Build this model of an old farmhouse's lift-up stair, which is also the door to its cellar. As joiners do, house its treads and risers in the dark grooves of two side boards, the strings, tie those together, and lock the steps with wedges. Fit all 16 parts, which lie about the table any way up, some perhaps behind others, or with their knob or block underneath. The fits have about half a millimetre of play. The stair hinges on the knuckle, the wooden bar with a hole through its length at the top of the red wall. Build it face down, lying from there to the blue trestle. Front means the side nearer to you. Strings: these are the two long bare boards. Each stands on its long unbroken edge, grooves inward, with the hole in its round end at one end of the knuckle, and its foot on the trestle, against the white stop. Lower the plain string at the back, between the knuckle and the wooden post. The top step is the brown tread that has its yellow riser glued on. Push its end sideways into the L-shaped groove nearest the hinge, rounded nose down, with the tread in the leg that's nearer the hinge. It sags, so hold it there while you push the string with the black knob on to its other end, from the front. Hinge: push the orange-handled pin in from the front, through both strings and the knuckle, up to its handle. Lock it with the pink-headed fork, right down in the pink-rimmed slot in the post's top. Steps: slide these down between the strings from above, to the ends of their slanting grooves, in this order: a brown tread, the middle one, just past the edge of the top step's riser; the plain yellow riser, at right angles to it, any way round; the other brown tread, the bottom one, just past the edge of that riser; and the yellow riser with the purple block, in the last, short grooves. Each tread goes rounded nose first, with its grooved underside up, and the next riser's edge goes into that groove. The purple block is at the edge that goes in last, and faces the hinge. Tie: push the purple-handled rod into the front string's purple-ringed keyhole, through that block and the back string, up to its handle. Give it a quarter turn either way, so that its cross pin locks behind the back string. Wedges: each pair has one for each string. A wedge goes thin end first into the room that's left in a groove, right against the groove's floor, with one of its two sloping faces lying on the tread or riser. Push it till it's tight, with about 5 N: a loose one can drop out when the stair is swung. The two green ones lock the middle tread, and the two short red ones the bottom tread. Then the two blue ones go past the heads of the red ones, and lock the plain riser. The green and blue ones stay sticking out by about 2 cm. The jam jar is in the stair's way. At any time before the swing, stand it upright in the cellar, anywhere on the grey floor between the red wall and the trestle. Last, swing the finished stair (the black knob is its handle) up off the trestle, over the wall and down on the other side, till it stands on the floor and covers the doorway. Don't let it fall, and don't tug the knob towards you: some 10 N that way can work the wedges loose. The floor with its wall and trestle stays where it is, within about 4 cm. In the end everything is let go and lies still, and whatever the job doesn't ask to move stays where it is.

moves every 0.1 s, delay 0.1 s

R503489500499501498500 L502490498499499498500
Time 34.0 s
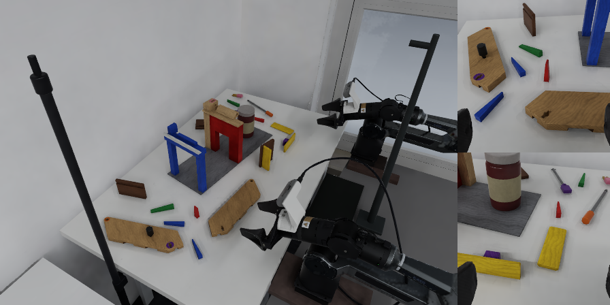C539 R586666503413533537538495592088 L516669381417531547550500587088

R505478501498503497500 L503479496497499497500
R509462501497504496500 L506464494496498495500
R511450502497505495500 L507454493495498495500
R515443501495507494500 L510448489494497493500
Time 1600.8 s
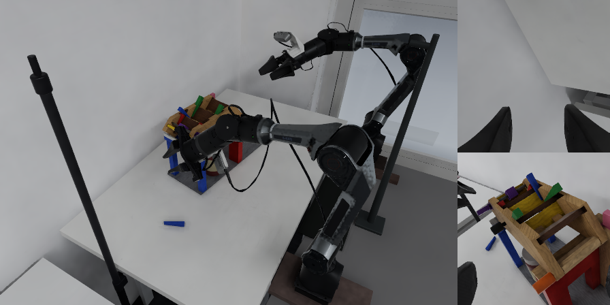C539 R530618487413534464472527592088 L459648405428566520535560428034

L509550495474516499500
L510550494474516499500
L511549492474517498500
L513549491474518498500
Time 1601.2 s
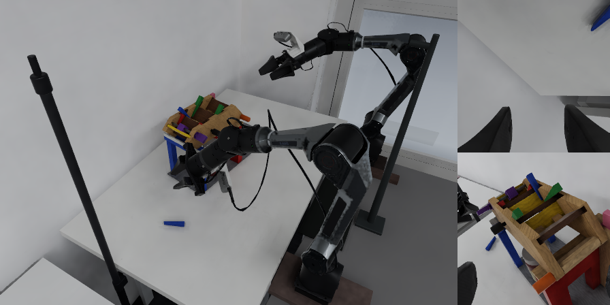C539 R530618487413534464472527592088 L462659403431571514525542413034

L514548489474518497500
L515546489475518497500
L511536491480514498500
L510532492482513498500
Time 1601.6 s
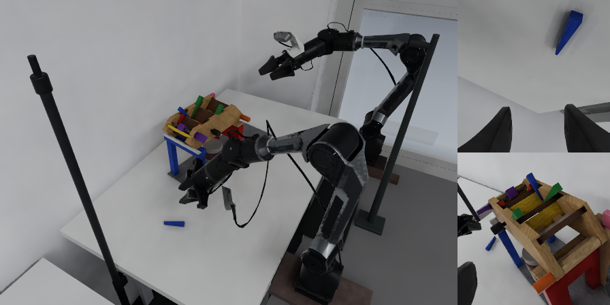C539 R530618487413534464472527592088 L465668401435575511514526404034

L510530492483512498500
L510530491483511497500
L510529491484510497500
L507523492486508498500
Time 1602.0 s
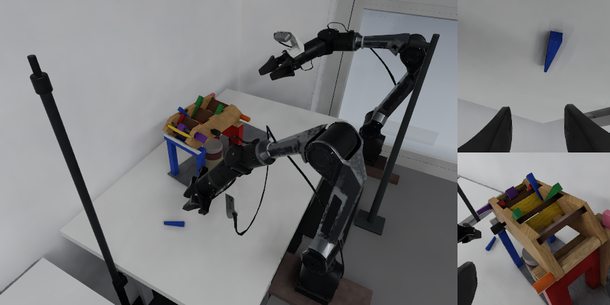C539 R530618487413534464472527592088 L468674400437577509506516401034

L507522492487508498500
L507521492487508498500
L507522491487508498500
L507523491487508498500
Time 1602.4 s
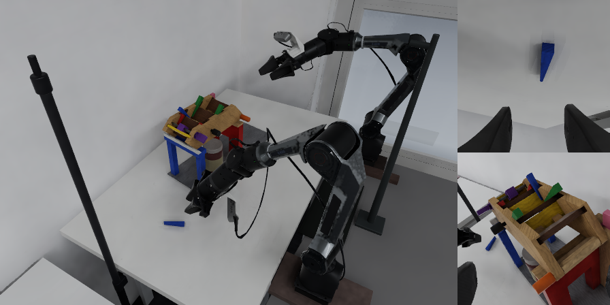C539 R530618487413534464472527592088 L469675399437578508502512401034

L508523491487508498500
L507521491487507498500
L506519492489505498500
L504517493490504498500
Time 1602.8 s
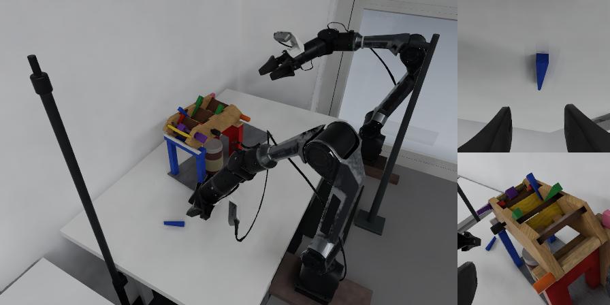C539 R530618487413534464472527592088 L470677399438578508498508400034

L504516492490504498500
L504516492490504498500
L503516492491503498500
L503515492491503498500
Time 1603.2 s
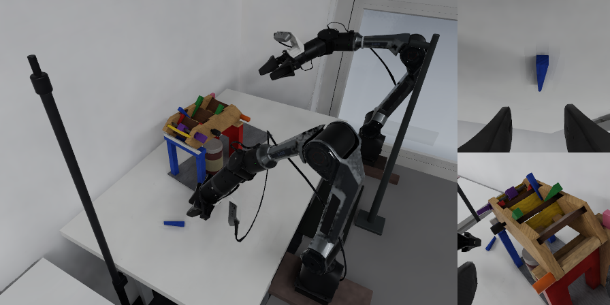C539 R530618487413534464472527592088 L470678399438578508497508400034

L503515492491503498500
L503515492491503498500
L503515492491503498500
L503515492491503498500
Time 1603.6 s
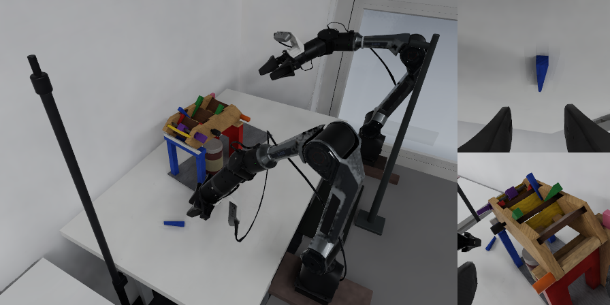C539 R530618487413534463472527592088 L470678399439579507497507400034

L503512493492503499500
L503511493493502499500
L503510494493502499500
L503510494494502499500
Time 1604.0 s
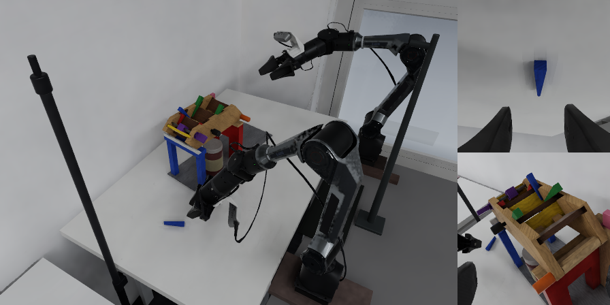C539 R530618487413534463472527592088 L470679399439579507496506400034

L503510494494502499500
L502510494494502499500
L502510493494501499500
L502509493494501499500
L502509493494501499500
L502509493494501499500
L502510494494502499500
L502509494494502499500
L502508495495501499500
L502507495495501499500
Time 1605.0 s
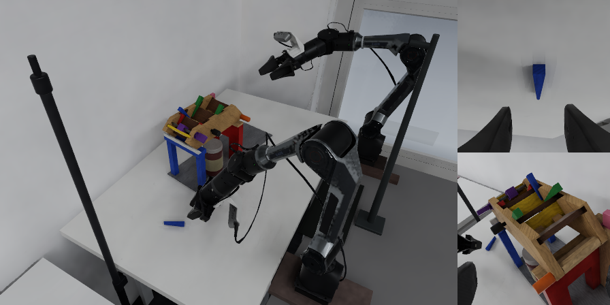C539 R530618487413534463472527592088 L470680399439579506495504400034

L502506495495501500500
L502506496496501500500
L502506495496501500500
L501506495496501499500
L501506495496501499500
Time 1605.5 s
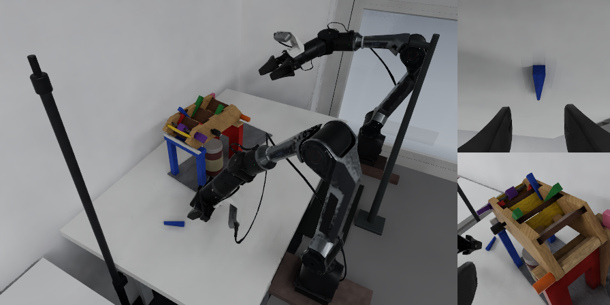C539 R530618487413534463472527592088 L470680399439579506495504400034

L501505495496501499500
L501505496496500500500
L501505496496500500500
L501505495496500500500
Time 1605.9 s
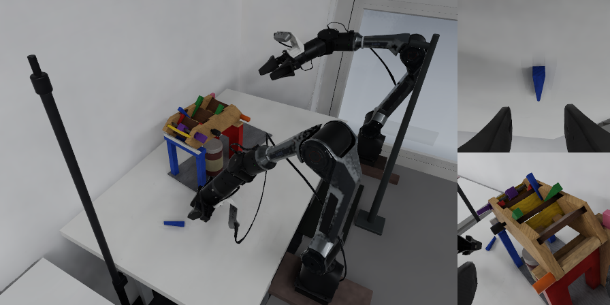C539 R530618487413534463472527592088 L471680399439579506494504400034

L501505495496500499500
L501505495496500499500
L501505495496501499500
L500505495496501500500
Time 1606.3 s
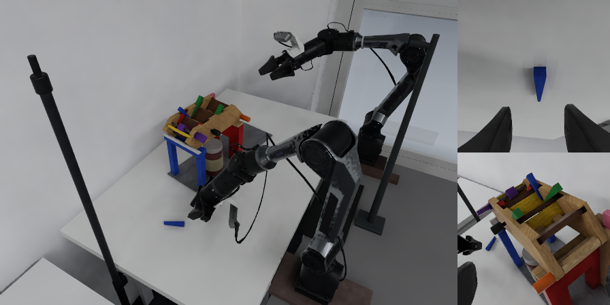C539 R530618487413534463472527592088 L471680399440579506495504400034

L500505495496501500500
L500505495496500500500
L500505495496500500500
L500505495496500500500
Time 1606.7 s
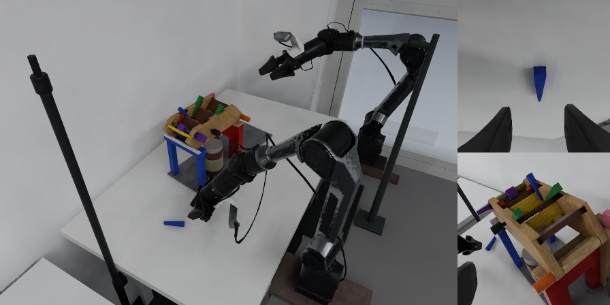C539 R530618487413534463472527592088 L471680399439579506494504400034

L501505495496500500500
L501505495496500499500
L501505495496500499500
L501505495496501499500
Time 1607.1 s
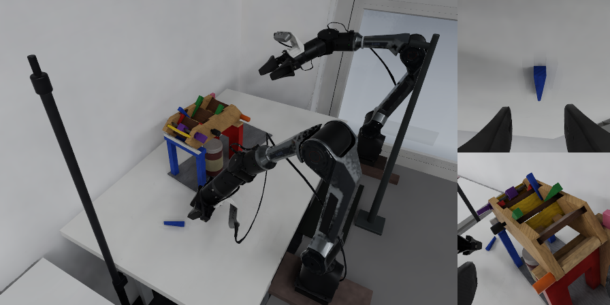C539 R530618487413534463472527592088 L471680399439579506495504400034

L500505495496501500500
L500505495496501500500
L500505495496500500500
L500505495496500500500
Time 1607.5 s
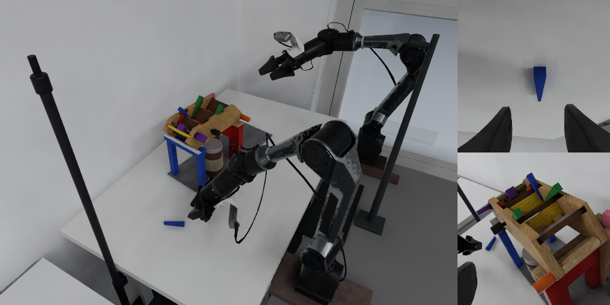C539 R530618487413534463472527592088 L471680399440579506494504400034

L501505495496500500500
L501505495496500499500
L501505495496500499500
L501505495496501499500
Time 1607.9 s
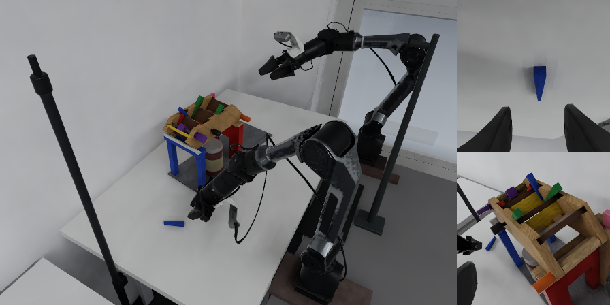C539 R530618487413534463472527592088 L471680399440579506495504400034

L500504495496501500500
L500504495496500500500
L500504495496500500500
L500504495496500500500
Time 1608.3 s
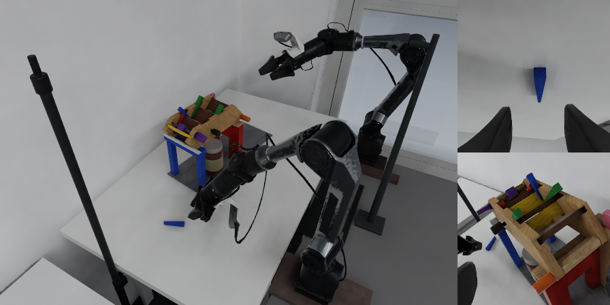C539 R530618487413534463472527592088 L471680399440580506494504400034

L500504494496500500500
L500504495496500500500
L500504495496500500500
L500504495496500500500
L500504495496500500500
L500504495496500500500
L500504495497500500500
L500503496
L501502498
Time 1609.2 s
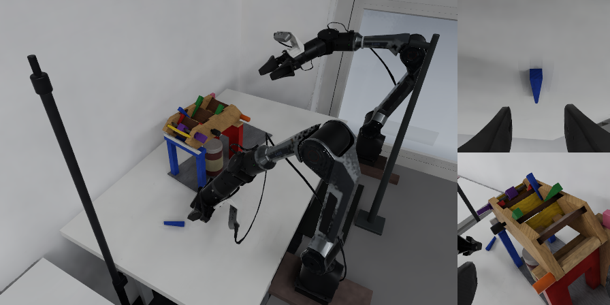C539 R530618487413534463472527592088 L471681398440579505494502400034

L501502498
L501502498
L495510498
L489518499
L490515500
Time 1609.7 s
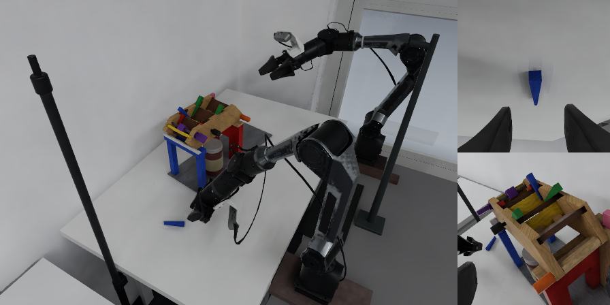C539 R530618487413534463472527592088 L470684398440580503494500400034

L488513501
L487511501
L485511502
L488506502
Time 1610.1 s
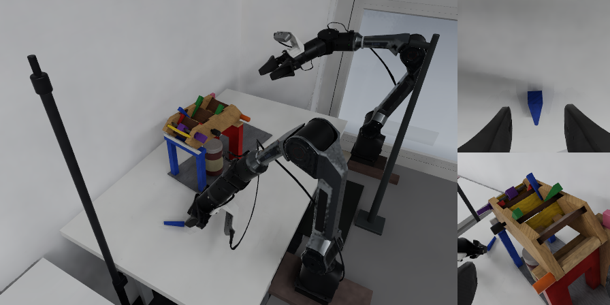C539 R530618487413534463472527592088 L467689399441581504493499400034

L489503501
L489502500
L489502500
L489502500
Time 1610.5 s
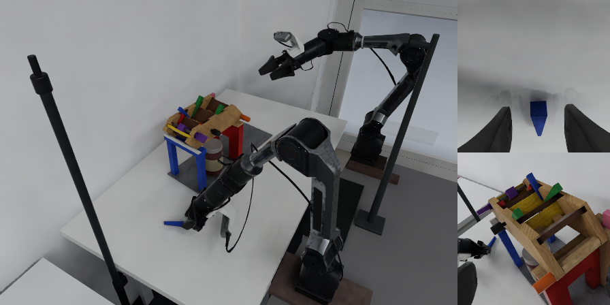C539 R530618487413534463472527592088 L465692399441581504493500400034

L489502499
L489502499
L490500499
L493499498
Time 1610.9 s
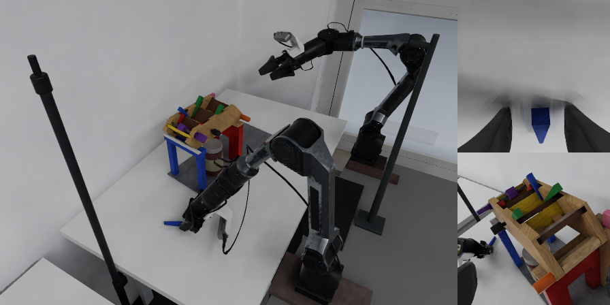C539 R530618487413534463472527592088 L463693400441580505492500400034

L496499498
L497499497
L497499497
L497499497
